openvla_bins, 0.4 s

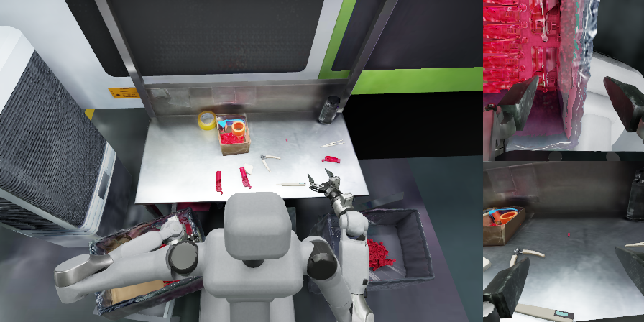R 354 51 1233, -29 -66 70, 95 -26 15, 88. L -256 428 1334, 9 45 89, 93 -36 8, 67. Camera 1262, 0 -50 -86

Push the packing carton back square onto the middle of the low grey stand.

128 128 128 128 128 128 255 146 151 145 126 128 130 191
